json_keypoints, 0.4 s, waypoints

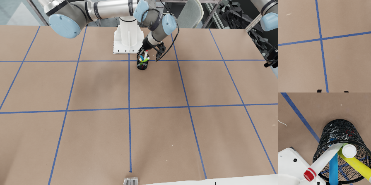R 225 72 117, -30 -39 -87, 85 -52 -6, 15. L 466 760 262, 9 5 -99, -14 -99 -6, 40. Camera 802 9 703, -41 7 -91, 6 100 5
{"right": {"points": [260.8, 119.0, 221.1, 209.5, 81.3, 117.8, 239.7, 62.9, 115.6]}, "left": {"points": [455.0, 754.5, 380.9, 461.4, 730.6, 259.7, 469.7, 790.3, 263.4]}}

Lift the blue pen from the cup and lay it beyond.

{"right": {"points": [254.8, 72.5, 308.7, 201.7, 42.2, 204.9, 216.4, 28.0, 203.6]}, "left": {"points": [455.1, 754.4, 381.0, 461.4, 730.8, 259.7, 469.7, 790.1, 263.4]}}
